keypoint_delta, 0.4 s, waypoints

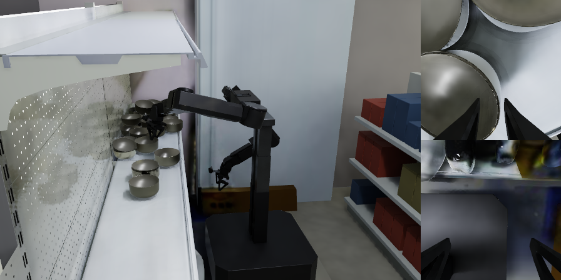R 55 1157 2297, -34 94 -4, -13 -1 99, 99. L -316 731 2040, -21 98 -3, 62 16 77, 30. Base. Camera 795, 0 34 94, 100 0 0

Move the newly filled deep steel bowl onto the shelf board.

R500500500499500500499499500 L499513491511498519504504511 B500500500
